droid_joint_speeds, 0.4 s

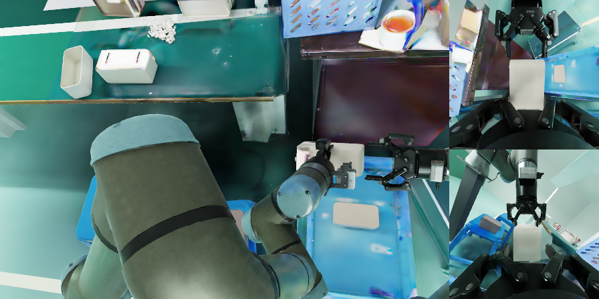R joints 55 -49 119 -101 -29 -10, 495 -204 757, 17 96 -23, 81 0 59, 88. L joints 30 -49 124 -200 -69 -137, 498 -106 755, 57 -29 -77, -80 1 -60, 71. Camera 157 -12 1584, 40 21 -89, 8 -98 -20

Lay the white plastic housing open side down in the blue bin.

[0.11, 0.04, 0.04, -0.19, 0.10, 0.13, 0.00, 0.00, 0.00, 0.00, 0.00, 0.00, 0.00, 0.66]
